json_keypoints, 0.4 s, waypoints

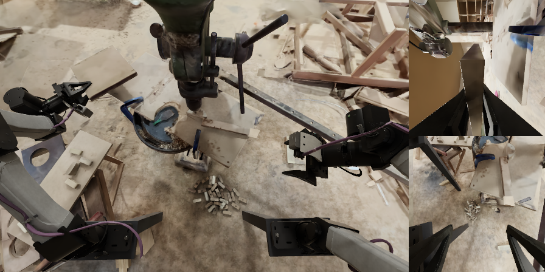R 214 -256 130, 13 60 -79, 97 -25 -3, 88. L 495 407 99, 62 -78 0, -1 -1 -100, 18. Camera 107 -3 612, 35 -1 -94, -1 -100 1
{"right": {"points": [198.7, -328.5, 224.4, 162.0, -242.7, 131.6, 266.4, -270.2, 127.8]}, "left": {"points": [420.1, 500.8, 99.4, 494.5, 406.7, 80.3, 494.9, 406.9, 118.0]}}

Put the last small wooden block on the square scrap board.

{"right": {"points": [198.7, -328.3, 224.6, 161.6, -242.4, 131.8, 266.9, -270.1, 128.0]}, "left": {"points": [429.4, 494.8, 61.4, 501.7, 399.0, 51.3, 501.8, 399.1, 71.3]}}
